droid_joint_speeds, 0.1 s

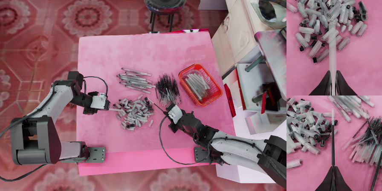R joints 54 71 8 28 6 2, 189 -79 47, 56 60 -56, 75 -67 3, 1. L joints 2 87 47 -57 36 101, 211 217 69, -8 -60 -80, -99 13 0, 8. Camera 0 40 862, 33 -1 -94, 0 -100 1

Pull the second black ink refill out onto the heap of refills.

[0.25, 0.06, -0.08, 0.01, 0.80, 0.52, 1.00, 0.00, 0.00, 0.00, 0.00, 0.00, 0.00, 1.00]
